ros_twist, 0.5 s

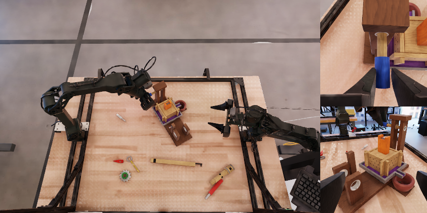R 59 -232 181, 24 95 -20, 97 -24 0, 78. L 171 82 176, 26 -41 -87, -85 -52 -1, 16. Camera -298 5 1043, 43 1 -90, 1 -100 -1

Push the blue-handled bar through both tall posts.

right_twist: {linear: {x: 0.000, y: 0.000, z: 0.000}, angular: {x: 0.00, y: 0.00, z: 0.00}}
right_gripper: {position: 0.079}
left_twist: {linear: {x: 0.006, y: -0.010, z: -0.002}, angular: {x: 0.00, y: 0.00, z: 0.00}}
left_gripper: {position: 0.000}
